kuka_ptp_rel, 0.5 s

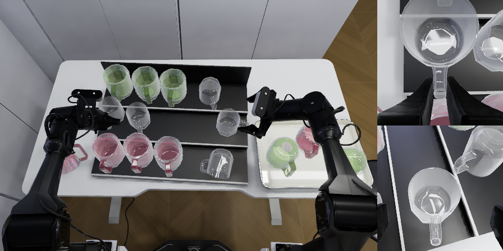R joints -1 99 -80 48 64 -94, 397 -165 182, 31 64 -70, 94 -32 13, 99. L joints 3 89 -73 -8 52 9, 387 291 150, 45 -4 -89, -6 -100 1, 13. Camera -7 -7 881, 46 3 -89, 2 -100 -2

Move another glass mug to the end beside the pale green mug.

R: PTP_REL {A1 -0.58, A2 0.61, A3 1.04, A4 0.36, A5 -0.92, A6 -0.85}
R: GRIP(99.7)
L: PTP_REL {A1 -0.11, A2 0.45, A3 2.12, A4 -0.31, A5 -2.46, A6 0.39}
L: GRIP(0.0)
